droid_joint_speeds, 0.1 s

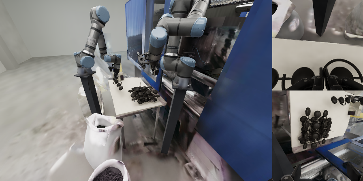R joints 75 -82 -120 -106 73 46, -164 -236 474, 64 14 -76, 60 52 61, 88. L joints -124 -121 -144 -16 94 195, 180 241 156, -13 17 -98, 77 64 1, 6. Camera -892 -316 745, 82 22 -53, 26 -97 0

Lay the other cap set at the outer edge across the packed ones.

[0.00, 0.00, 0.00, 0.00, 0.00, 0.00, 0.00, -0.25, 0.00, 0.27, -0.26, 0.11, 0.25, 1.00]
